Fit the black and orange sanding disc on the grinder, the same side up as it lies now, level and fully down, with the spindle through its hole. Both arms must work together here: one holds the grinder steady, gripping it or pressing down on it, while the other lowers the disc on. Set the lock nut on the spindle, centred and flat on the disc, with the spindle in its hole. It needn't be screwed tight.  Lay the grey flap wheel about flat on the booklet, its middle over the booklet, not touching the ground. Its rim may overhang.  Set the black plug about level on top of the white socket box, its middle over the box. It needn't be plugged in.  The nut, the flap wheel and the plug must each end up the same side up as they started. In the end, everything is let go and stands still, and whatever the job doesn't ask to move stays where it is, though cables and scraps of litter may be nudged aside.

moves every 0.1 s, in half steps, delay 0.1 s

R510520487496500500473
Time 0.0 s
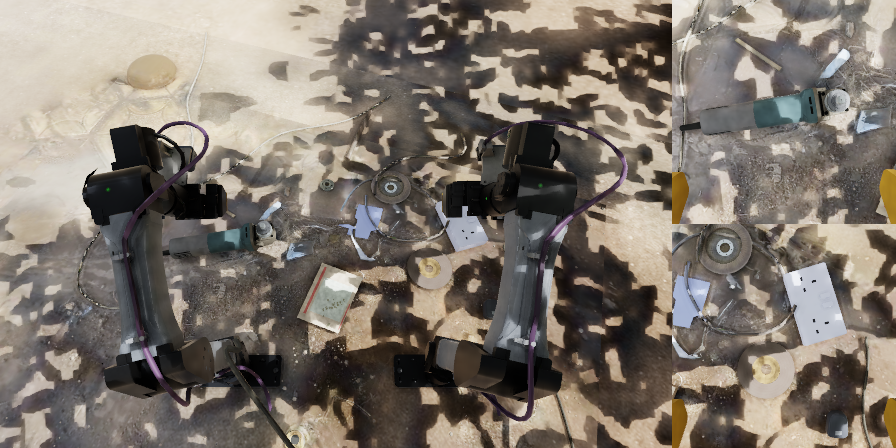C562 R563658345502589547600499497093 L424658349499588547600501500093

R519542474492502501473
R535580451486502502485
R545594438487502501500
R550606430487500501500
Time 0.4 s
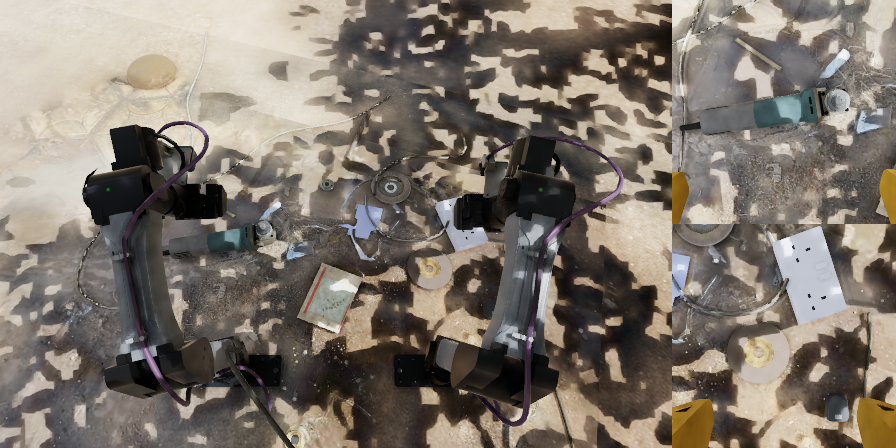C562 R569672337503594534600500491066 L424658349499588547600501500093

R551614429489496500500
R555620432487494499500
R556622433487492499500
R553612443490490498500
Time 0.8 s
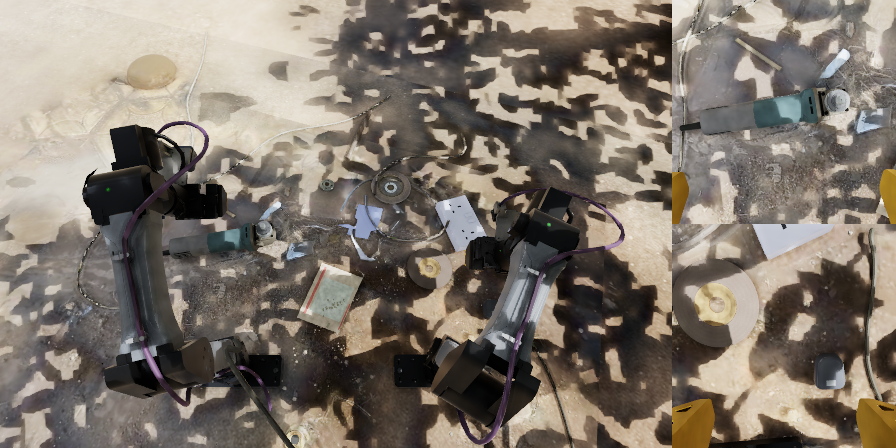C562 R578694322500598520599503485066 L424658349499588547600501500093

R552606450492490497500
R545596463496488495500
R542590470496488495500
R535574480496490495500
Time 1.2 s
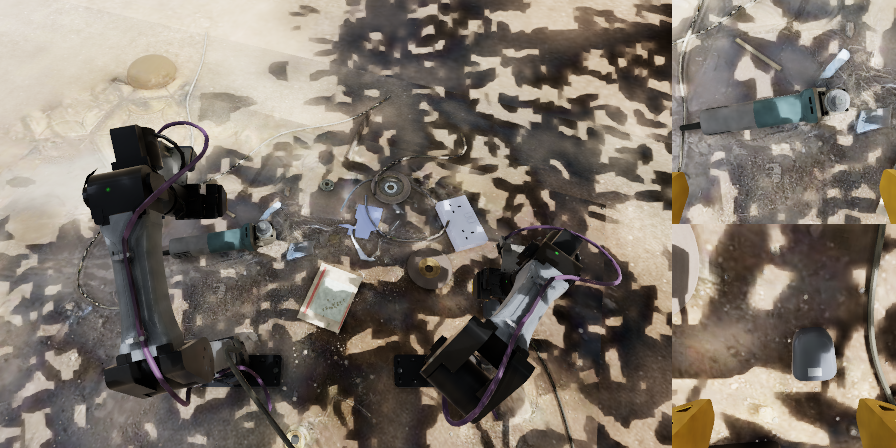C562 R584711313498599514599504485066 L424658349499588547600501500093

R530560484498490495500
R524532494499492492500
R514516498499492494500
R508504499500494496500
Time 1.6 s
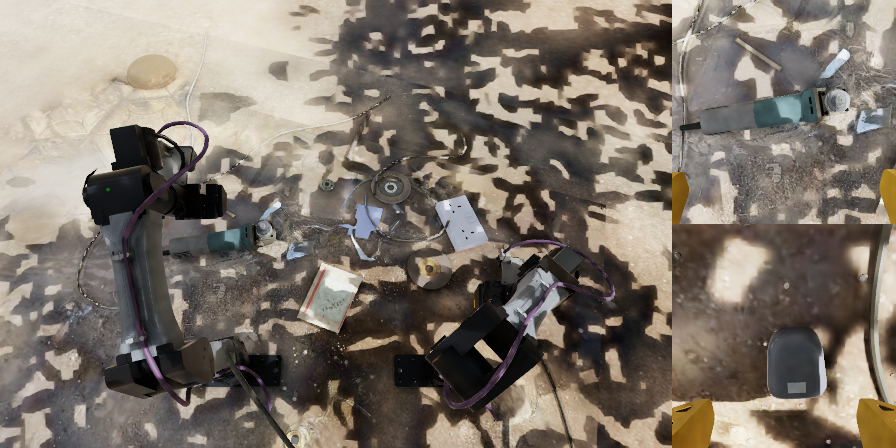C562 R587718311500599513599502487066 L424658349499588547600501500093

R503504497
R499504494
R497504493
R497504493
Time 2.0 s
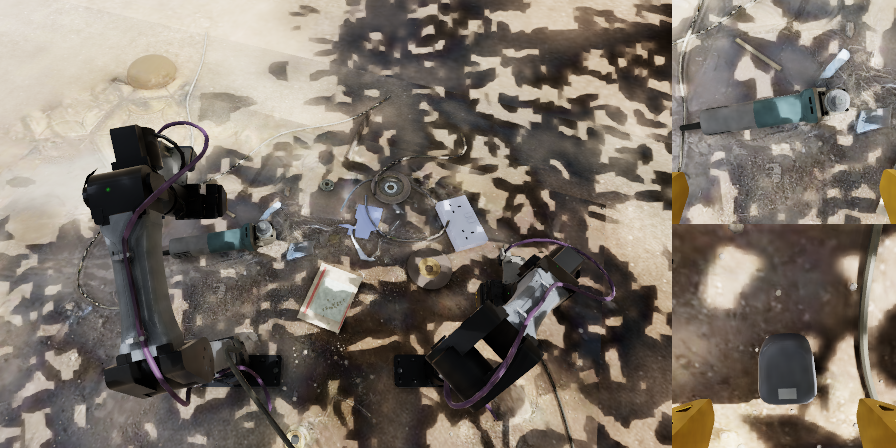C562 R588718312501599514599501488066 L424658349499588547600501500093

R498504495
R498502496
hold
hold
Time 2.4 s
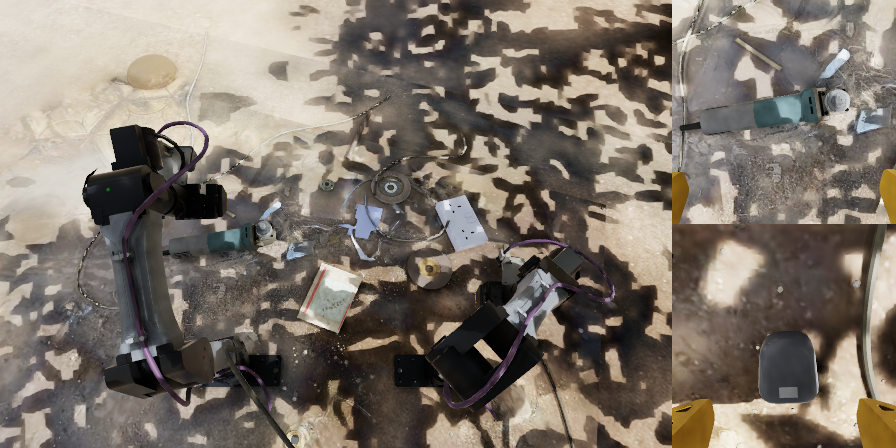C562 R588719311500599514599501489066 L424658349499588547600501500093

R499516498
R501532497498498501500
R504548498
R510554502501496497500
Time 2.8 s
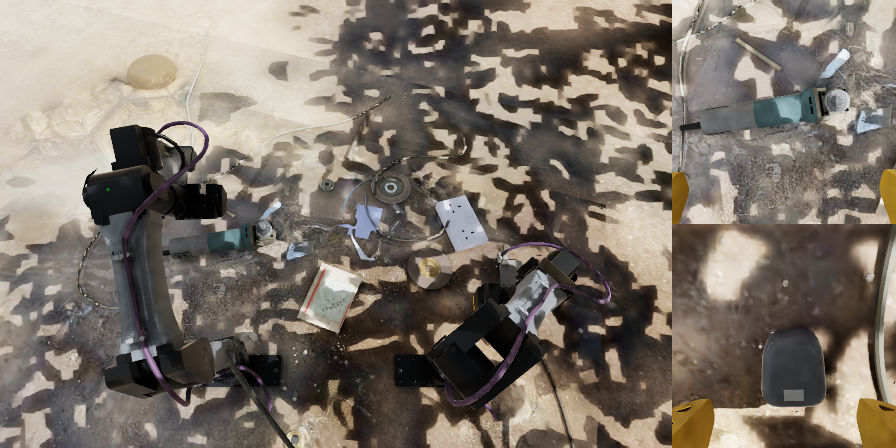C562 R587723310498599512599504489066 L424658349499588547600501500093

R512546508505496496500
R515536509506498493500
R516518512506498493500
R514506511504500494500
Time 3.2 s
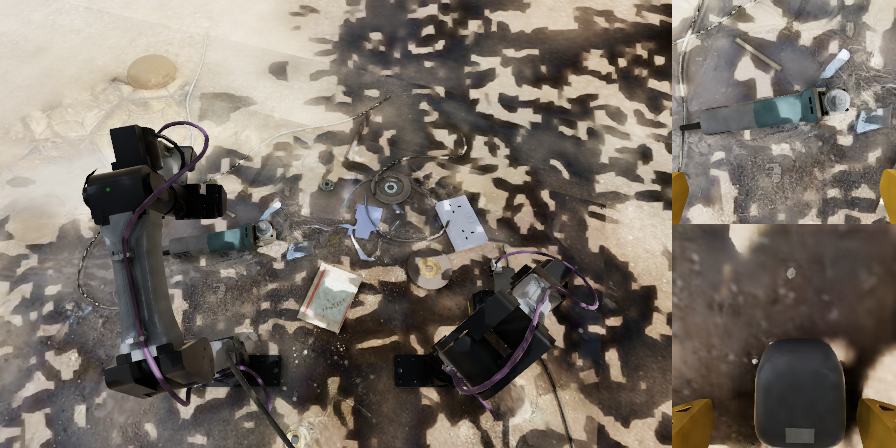C562 R587730309497599511599504491066 L424658349499588547600501500093

R511500510504500494500
R508498507
R505498506
R504498505
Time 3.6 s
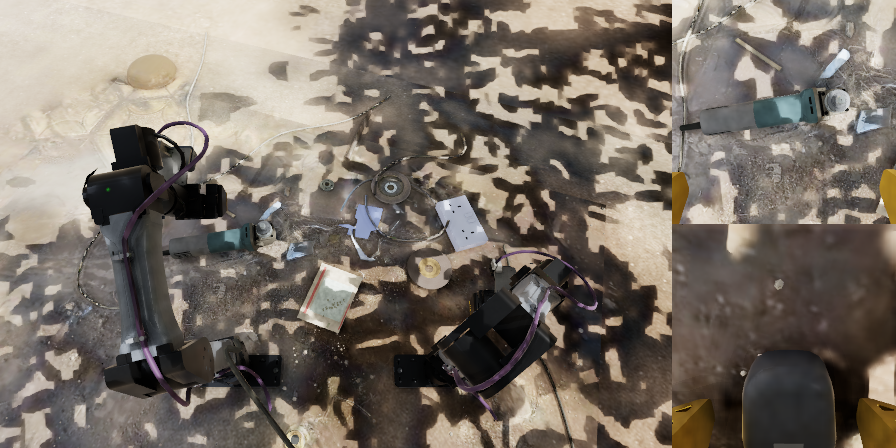C562 R588730310499599513600502491066 L424658349499588547600501500093

R502498504
hold
R501498502500500500462
R500498500500500500462
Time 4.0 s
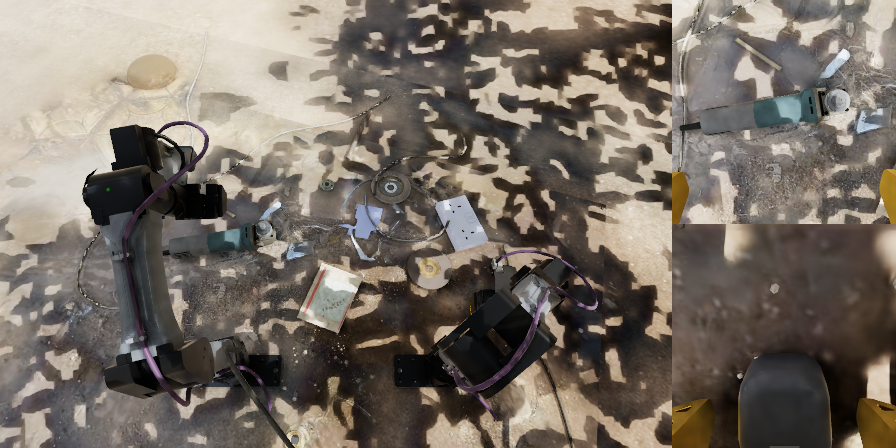C562 R588730310500599513600502491048 L424658349499588547600501500093

R500498500500500500480
R500498500500500500488
R500498500500500500488
R501498502500500500488
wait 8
R501478513
R499458522
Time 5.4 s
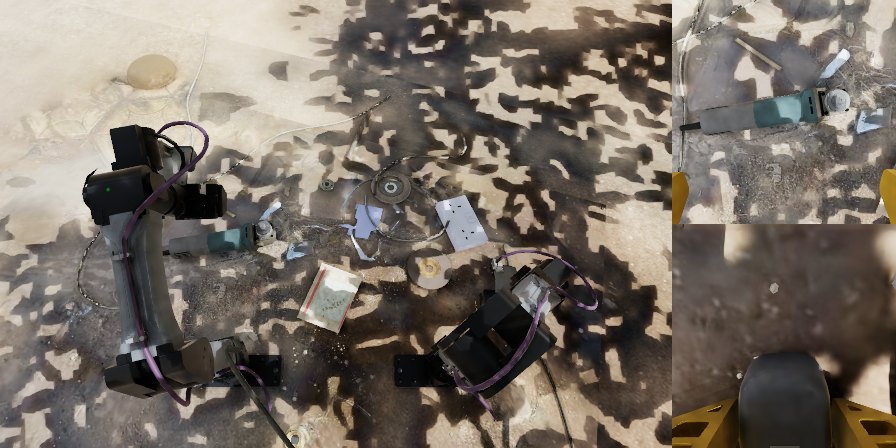C562 R588730311500599513600501491041 L424658349499588547600501500093

R496424541
R487402550499506503490
R474410575498510505490
R466430594495514509490
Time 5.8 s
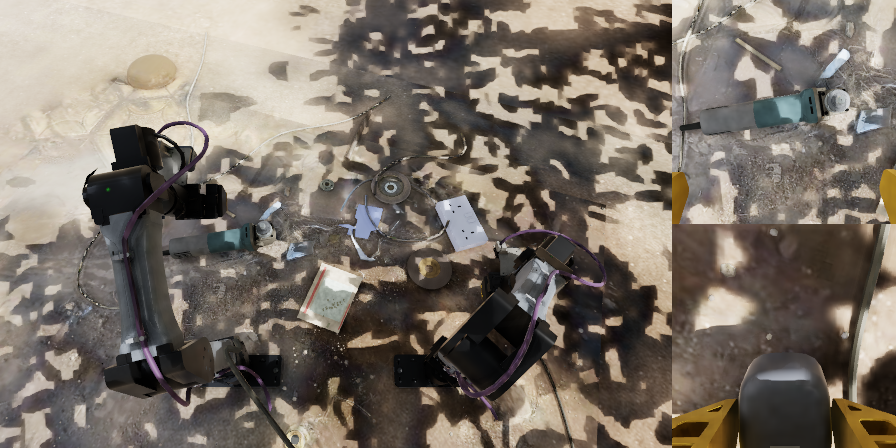C562 R590716323505598517600496495041 L424658349499588547600501500093

R461466614490518511490
R464496626488522512490
R470506625489526509490
R476504623492526506490
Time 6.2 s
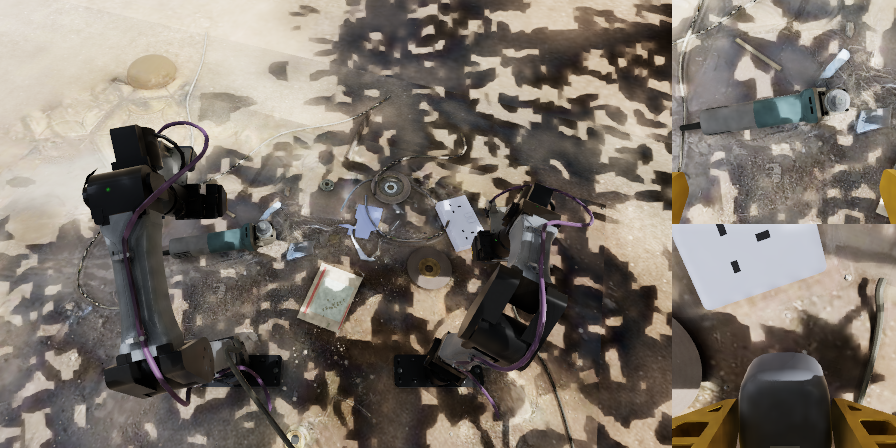C562 R584712346501599516600500494041 L424658349499588547600501500093

R486502605493524503490
R488504591495522502490
R493522547493518503490
R496536515491514504490
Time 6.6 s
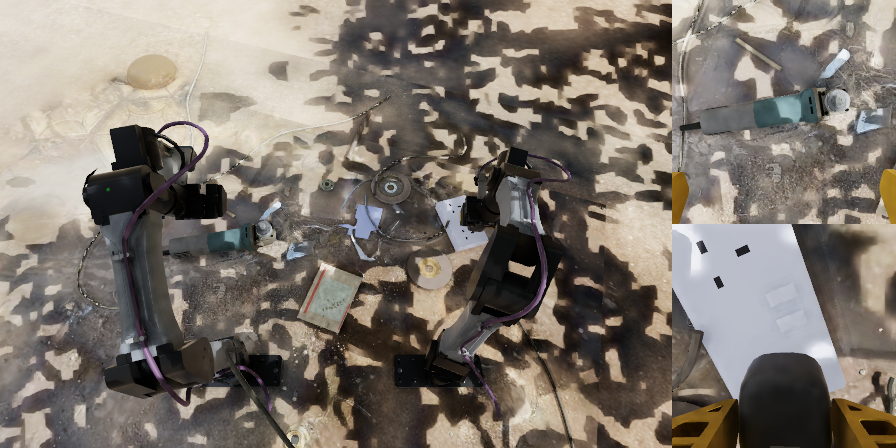C562 R582713365502599517599500487041 L424658349499588547600501500093

R499534494490510502490
R501524493492508501490
R500532491494506501490
R500542491494506501490
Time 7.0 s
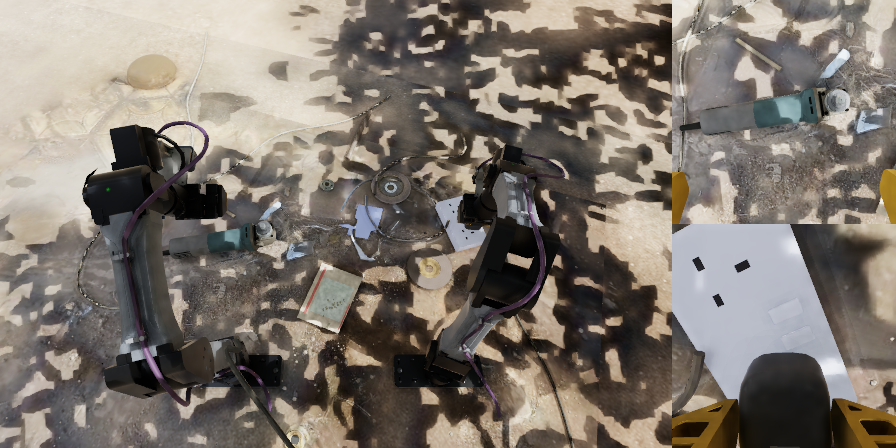C562 R582715364501599514599501485041 L424658349499588547600501500093

R499552492494504501490
R499558494494504501490
R500546496
R501532497
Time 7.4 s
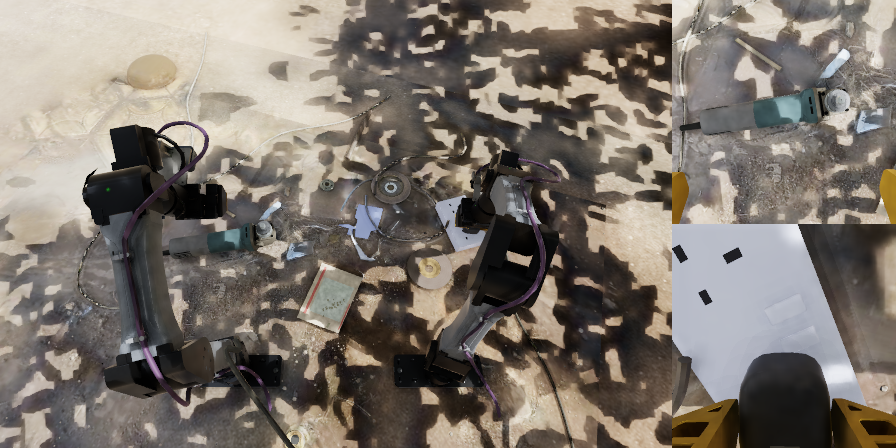C562 R582720364501599512599501484041 L424658349499588547600501500093

R502520499
R501518497
R500518496
R499520494
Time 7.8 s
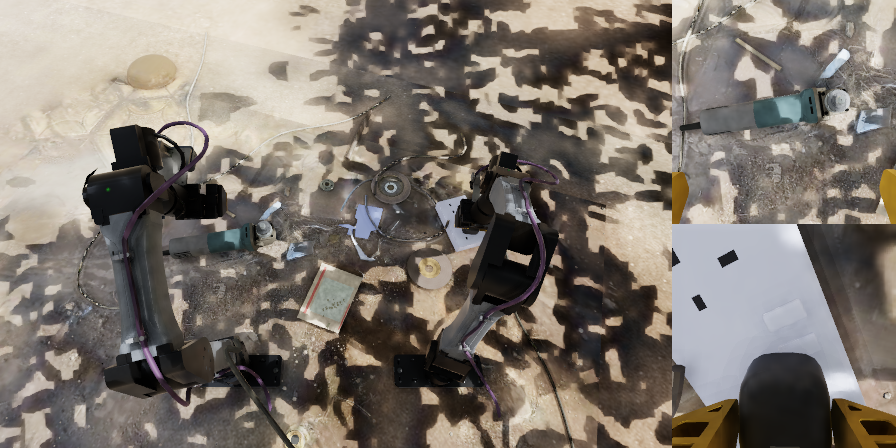C562 R582720364501599513599501484041 L424658349499588547600501500093

R499518494496502502524
R499514494498502501524
R499506498500500500517
hold
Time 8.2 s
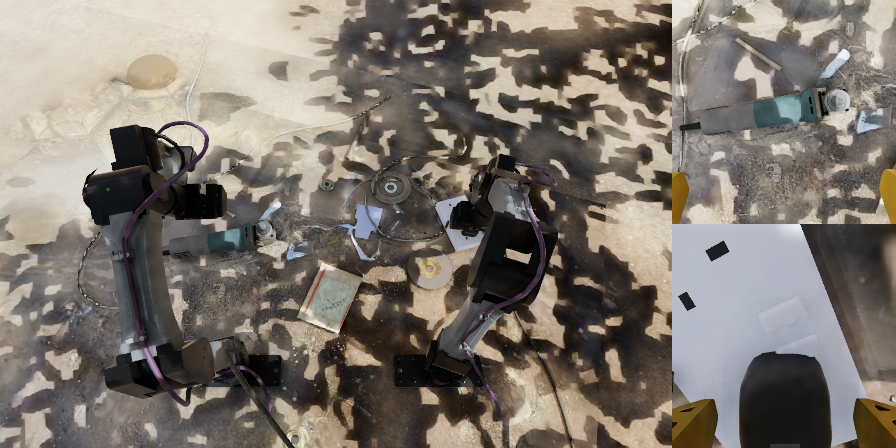C562 R582723363501599512599501483063 L424658349499588547600501500093

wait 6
R500476500504496498500
R500454500506492499500
R497422503513486499500
R495390509521480497500
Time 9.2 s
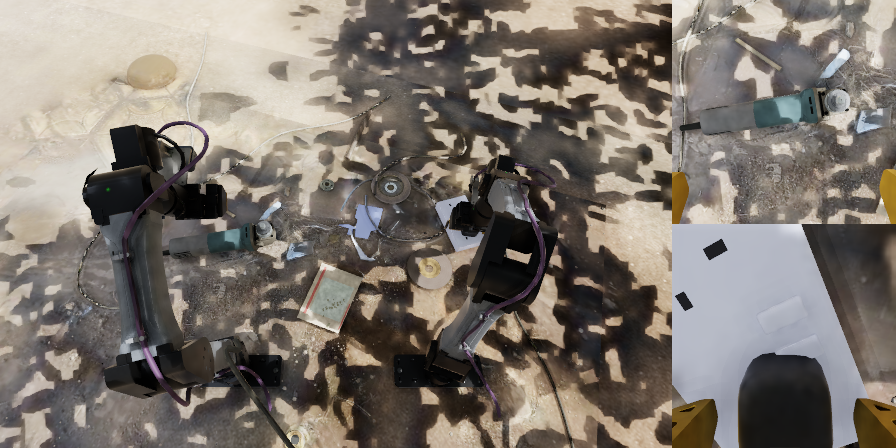C562 R582722363501599512599501484063 L424658349499588547600501500093

R466394542527478497500
R436414572528476499500
R400450600526472499500
R383468616525472502500
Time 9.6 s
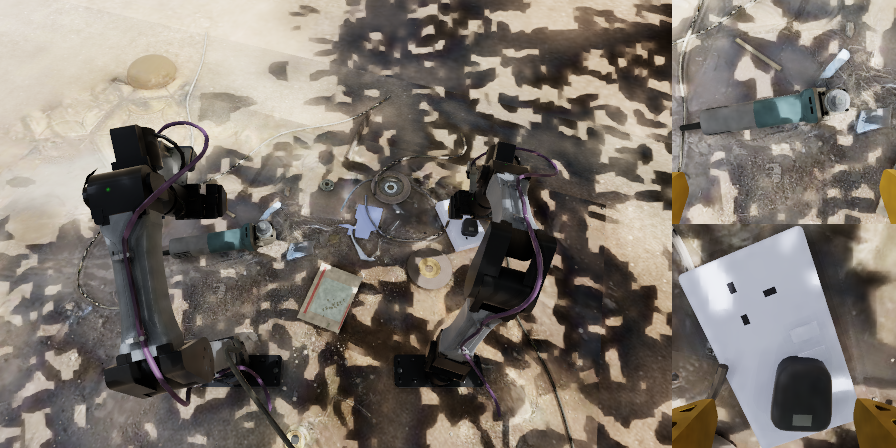C562 R574711371503597524600498496063 L424658349499588547600501500093

R391484623526478504500
R402492629528484503500
R418502620526490504500
R426510614523494503500
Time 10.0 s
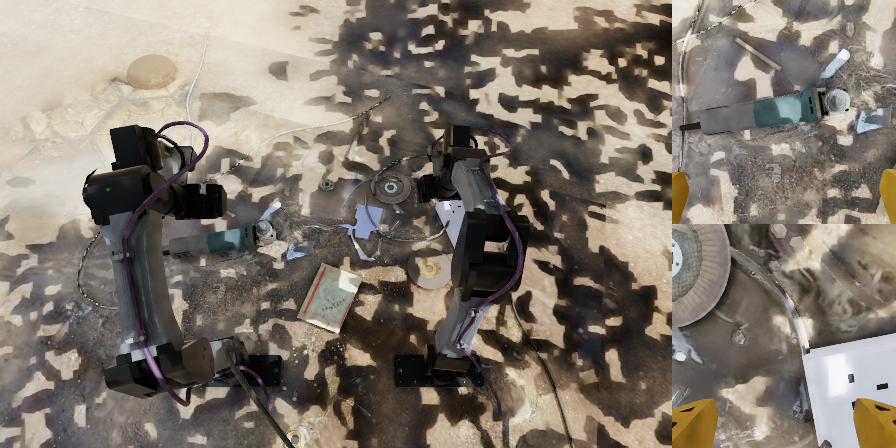C562 R556713387499595531600498510063 L424658349499588547600501500093

R439522599521498502500
R450532588519500503500
R465524573516502502500
R475514566515502500500
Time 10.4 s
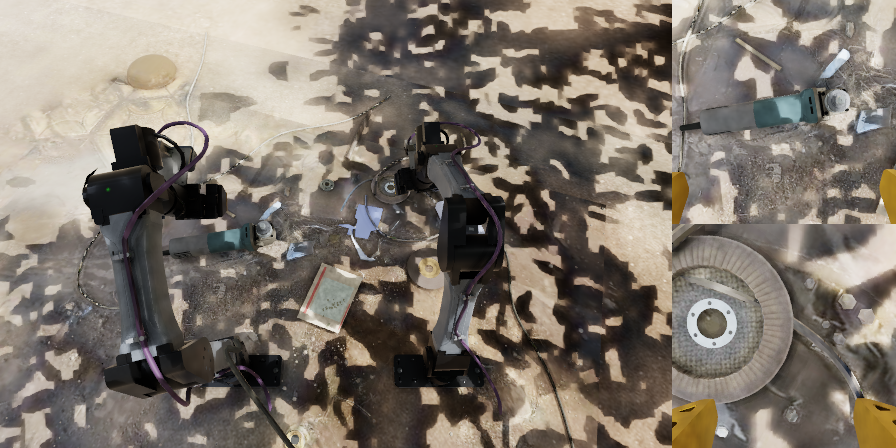C562 R546722397497594533599499513063 L424658349499588547600501500093

R488494556515504500500
R495482544515504500500
R502478534513502501500
R502480530512502501500
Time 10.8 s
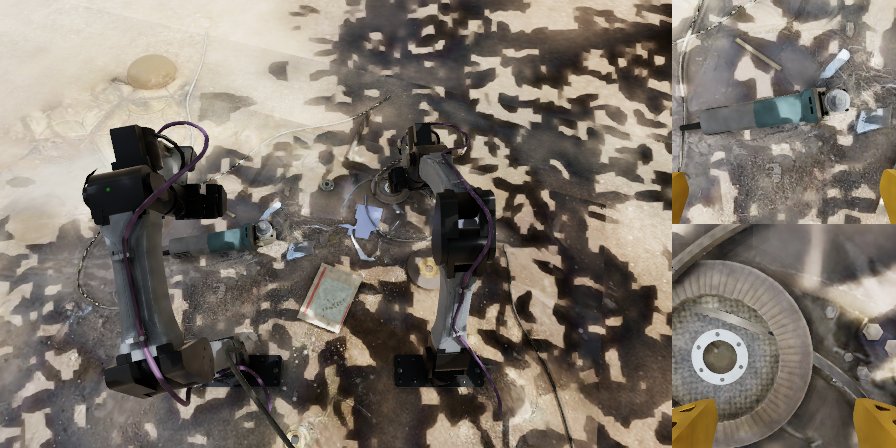C562 R545723400497593536599498512063 L424658349499588547600501500093

R501480528511502500500
R501480528511502500500
R502484523509502500500
R502492514
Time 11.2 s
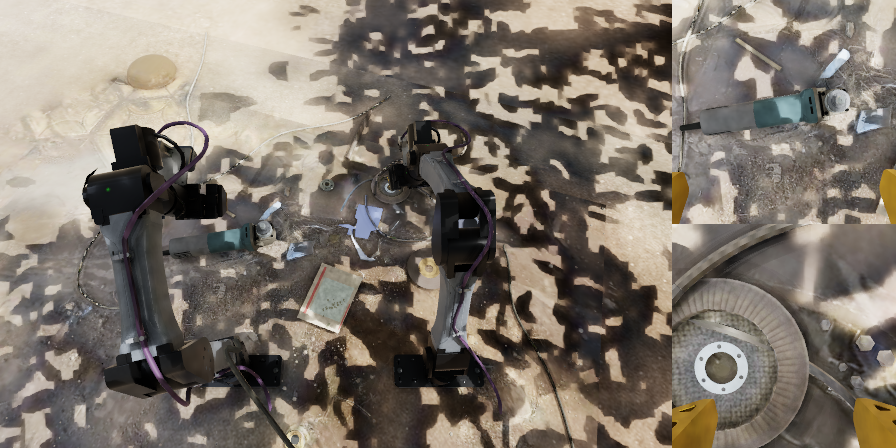C562 R545721403497592539599498511063 L424658349499588547600501500093

R502500505
hold
hold
hold
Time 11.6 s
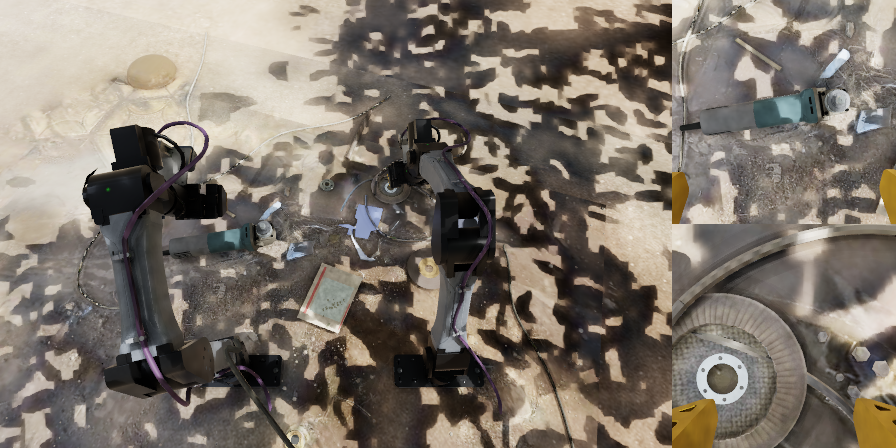C562 R545721404497592540599498511063 L424658349499588547600501500093

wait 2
R496518502
R493536503
R491550504
R490560498
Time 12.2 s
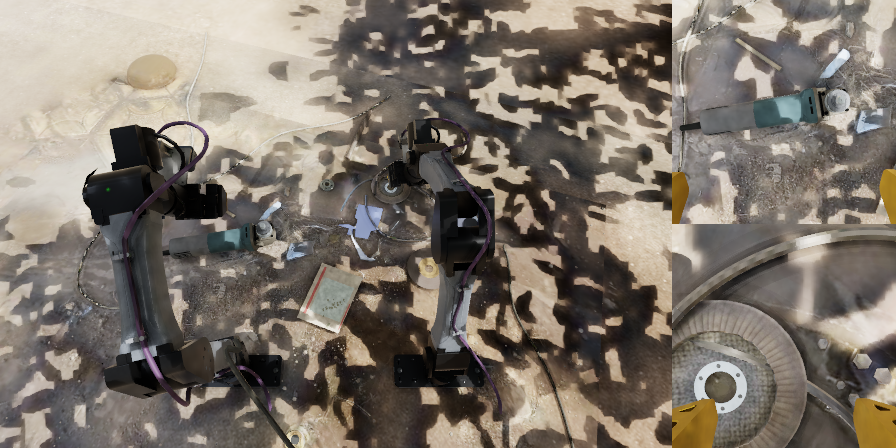C562 R545723406497591542599498511063 L424658349499588547600501500093

R489550490
R490536487
R490520487
R492516486
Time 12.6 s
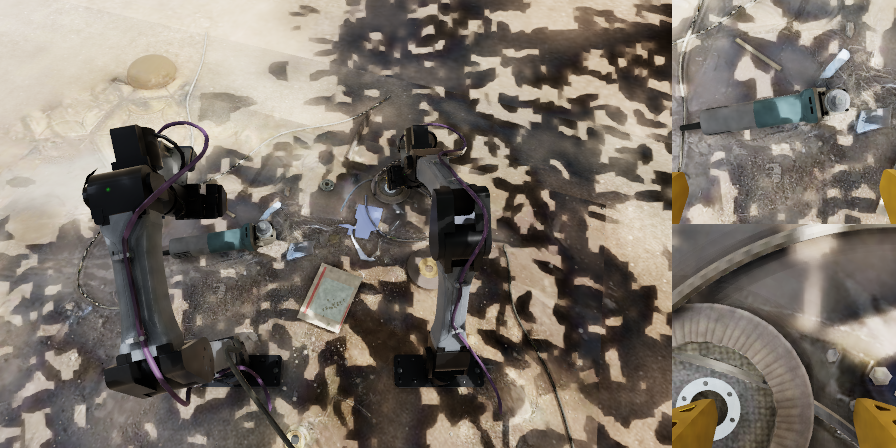C562 R544727406498591542599498510063 L424658349499588547600501500093

R493518484
R493518484496498500500
R493524485
R496524491
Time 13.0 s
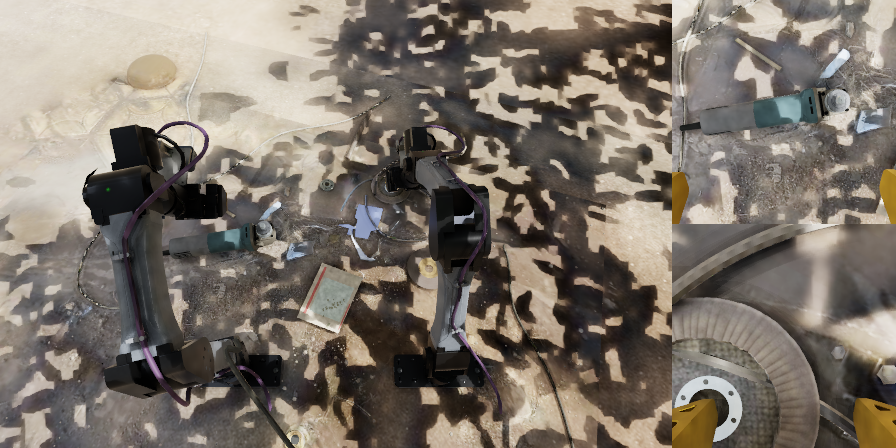C562 R544730405497591540599498511063 L424658349499588547600501500093

R498518496
R500512500
R500508500
R501508497
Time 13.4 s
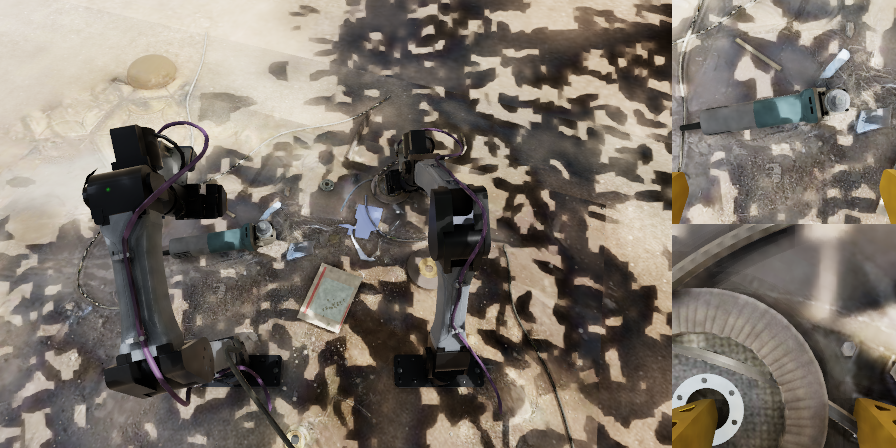C562 R543731405497591541599498511063 L424658349499588547600501500093

R500508496
R500508496
R500508496497500499470
R500508496496500500470
R500508496496500500484
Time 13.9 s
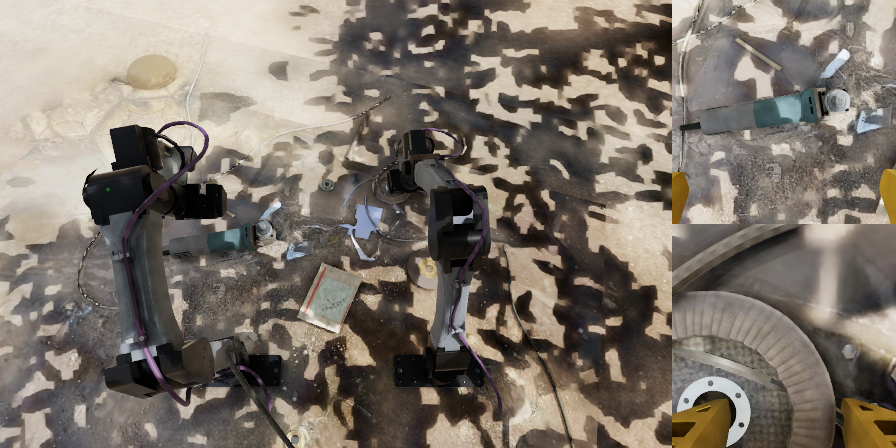C562 R543730405497591542599498511047 L424658349499588547600501500093

R501510493496500500488
R501510493496498500488
R501508493496498500488
R501508493
R501508493
R501508493
R502508495
R499508494
R502508495
R502508495
R502508495
R509490491
R517472490
R535464480
R550454471
R558452468
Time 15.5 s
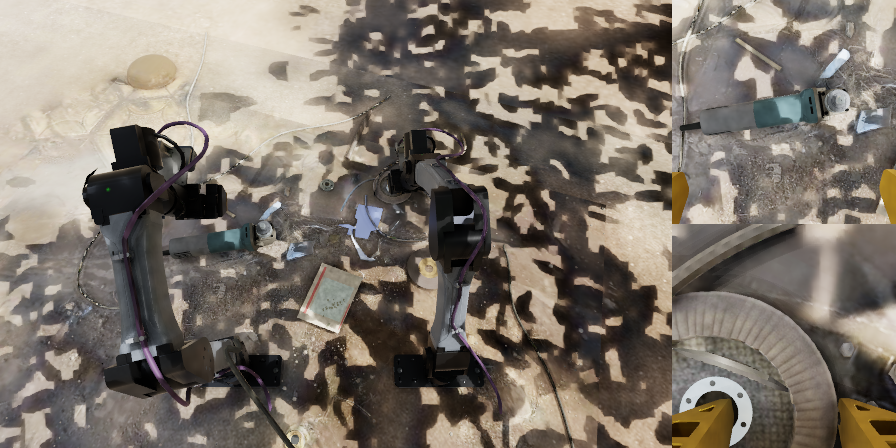C562 R545731405497591541599499511047 L424658349499588547600501500093

R555450462
R534450469
R513450481504494498490
R504450489505494498490
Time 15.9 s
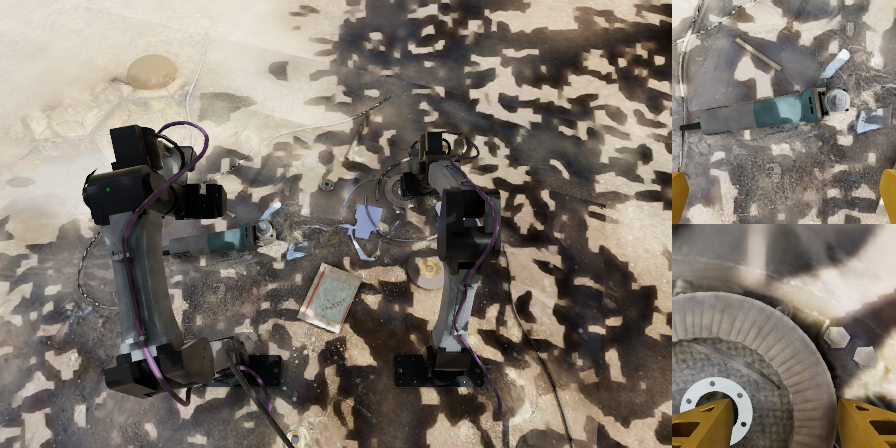C562 R552730401497592538600499509047 L424658349499588547600501500093

R502450490506496499490
R503450492506496499490
R503450492506496499490
R495432489506494499490
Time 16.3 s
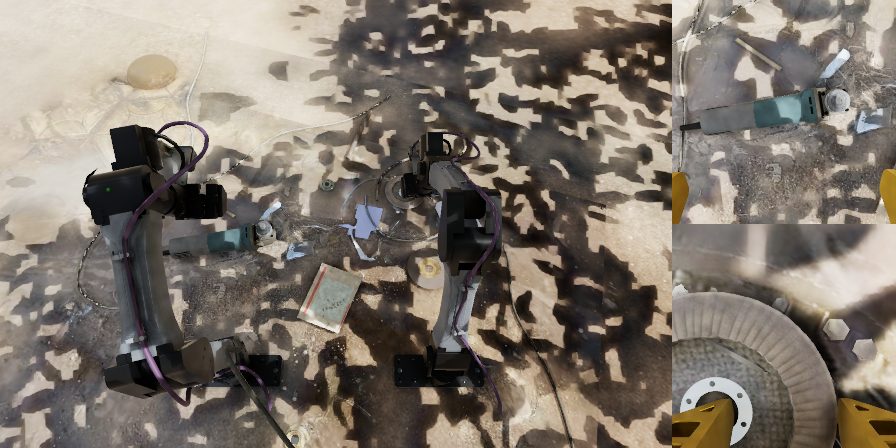C562 R552730399497593536599499511047 L424658349499588547600501500093

R489414490509494500490
R471390480511490500490
R460380465511488500490
R429402433506474499490
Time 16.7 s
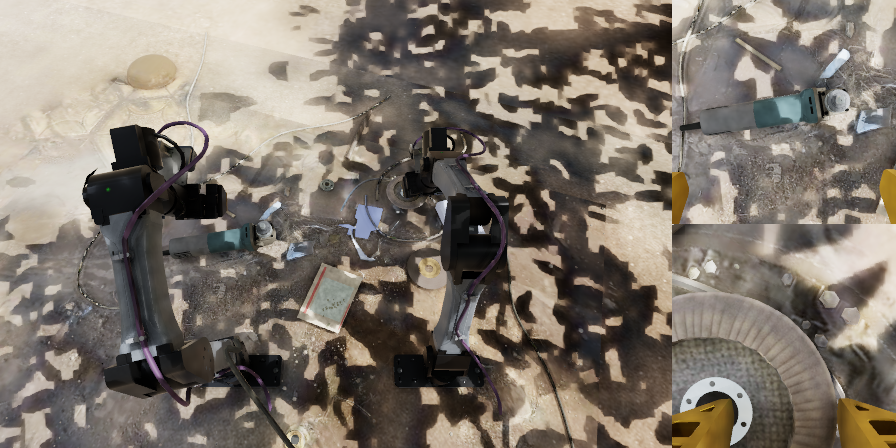C562 R551718394497593537599498514047 L424658349499588547600501500093

R405432405504462500490
R391468384500454500490
R387484380500452500490
R386484387503452501490
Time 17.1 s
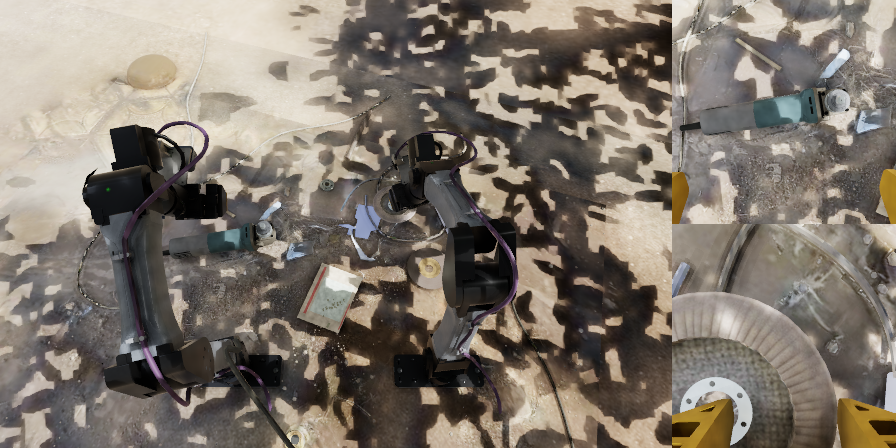C562 R536712375492594533594496535047 L424658349499588547600501500093

R383480390506454504490
R384476392507454506490
R386480391505454506490
R388482392502456505490
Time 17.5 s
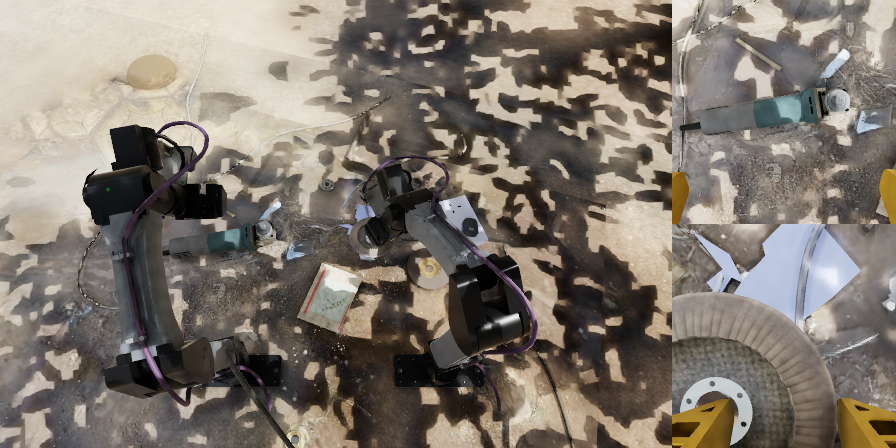C562 R519711354485595529581495558047 L424658349499588547600501500093

R390486391502458504490
R404500403502466504490
R419514416502474504490
R440534439501488506490
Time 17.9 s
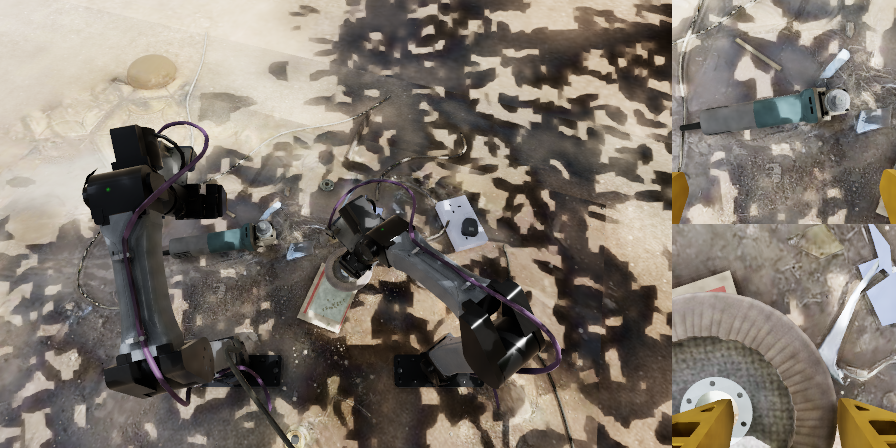C562 R503712335479595521562496579047 L424658349499588547600501500093

R447546460503496507490
R454538485509502509490
R451526502513504514490
R456510520513508514490
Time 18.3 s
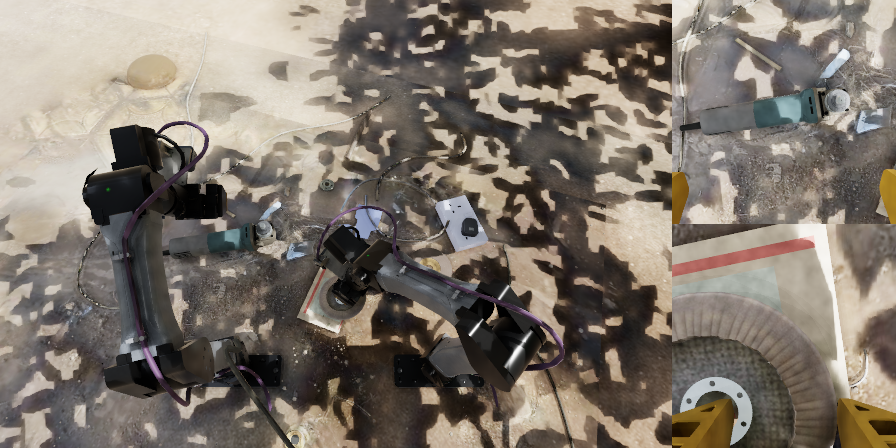C562 R500720325480597516556497583047 L424658349499588547600501500093

R463502525513510514490
R468508527509510511490
R474522525509508509490
R475532522509508509490
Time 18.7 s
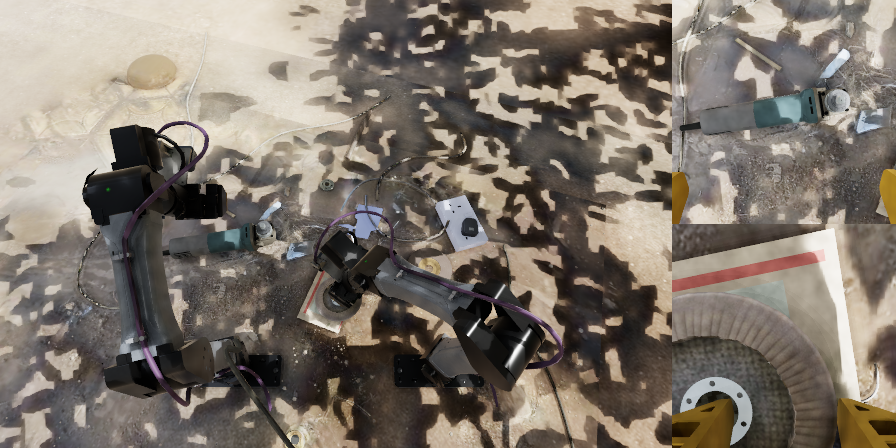C562 R498722325479596518557497582047 L424658349499588547600501500093

R476536520509506509490
R473520523509506511490
R469506525509506511490
R474504520506506508490
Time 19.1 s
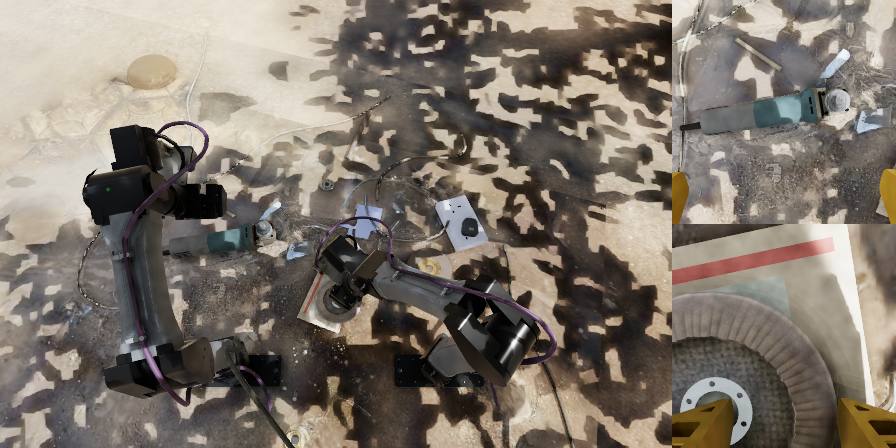C562 R498726326478596519557497582047 L424658349499588547600501500093

R478504519506506508490
R478504519506506508490
R478504519506506508490
R480504518505506506514
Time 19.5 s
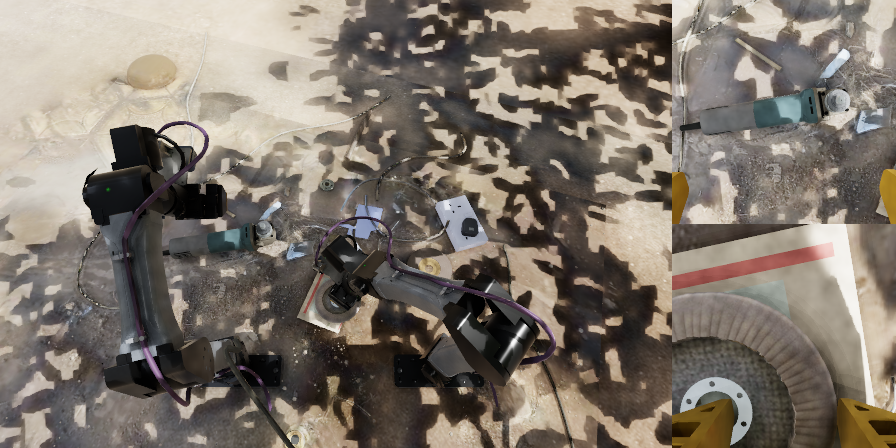C562 R497726326477595519557497582047 L424658349499588547600501500093

R481504517507506506510
R485500515506504504507
R493500508
R497500503
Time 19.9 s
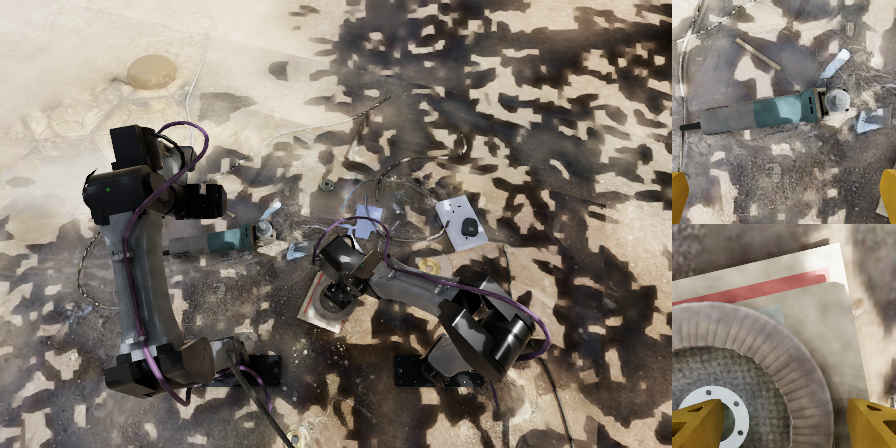C562 R495726328475594522559497581057 L424658349499588547600501500093

hold
R499488503
R501474502
R501466502
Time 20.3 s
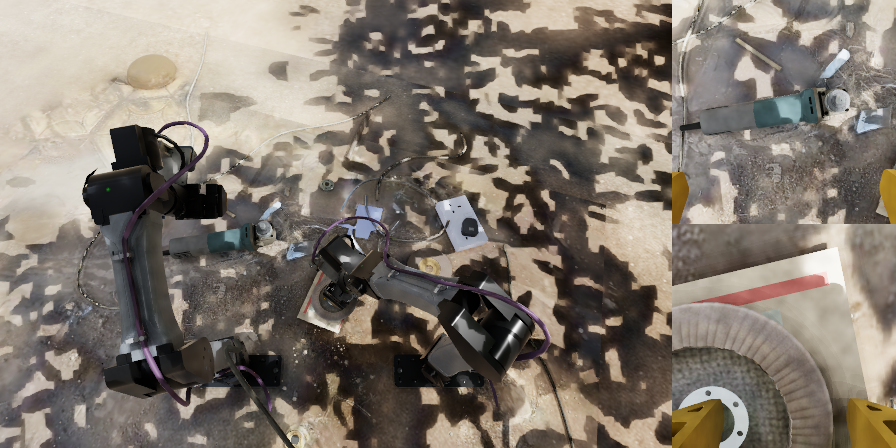C562 R495726328475594522559497580057 L424658349499588547600501500093

R501458502
R498460501
R499464498
R501470497
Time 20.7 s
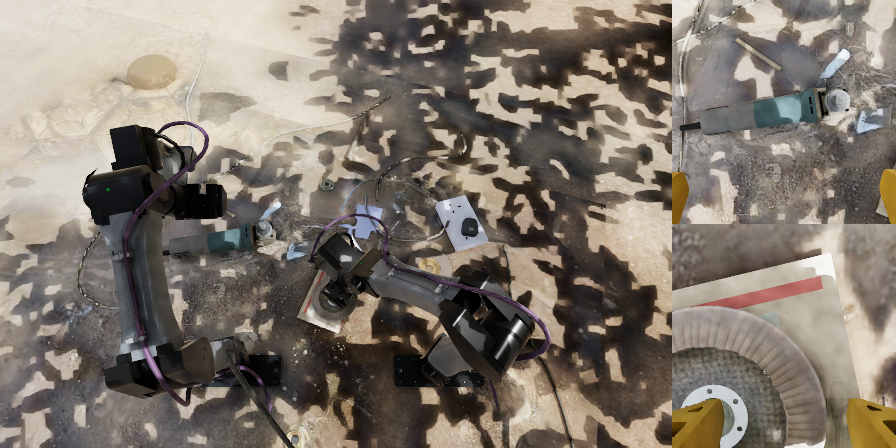C562 R495725328477595522560496580057 L424658349499588547600501500093

R499470498
R497468499
R498468501
R496472502
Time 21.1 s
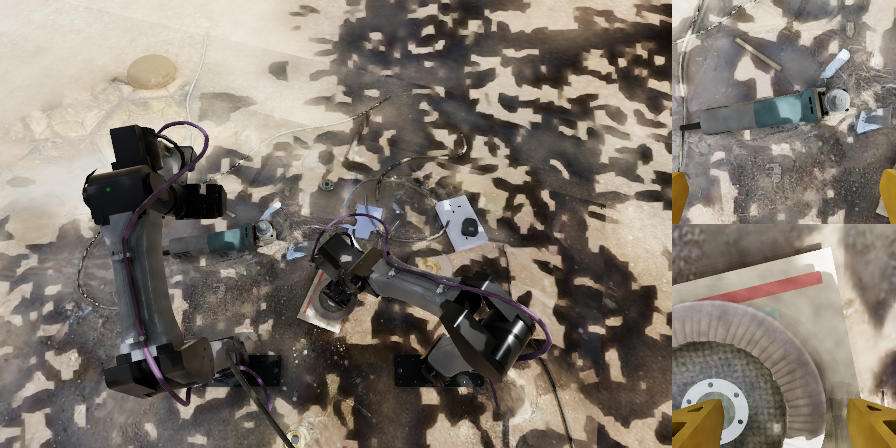C562 R495723328476595522560496580057 L424658349499588547600501500093

R497484499
R501496497
hold
hold
